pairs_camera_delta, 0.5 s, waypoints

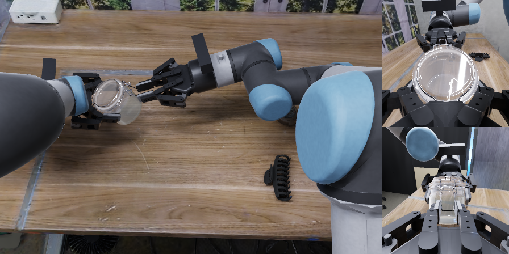R -100 -80 932, -96 27 5, -19 -80 57, 23. L -169 -56 942, 96 4 28, 13 83 -54, 76. Camera 869, 0 -58 -81

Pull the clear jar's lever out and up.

R: position x=+8 y=-15 z=-19 rotation rx=+6.0 ry=+24.3 rz=-17.4 grip=-13 | L: position x=-8 y=-4 z=-7 rotation rx=-1.8 ry=-8.1 rz=+5.8 grip=-16
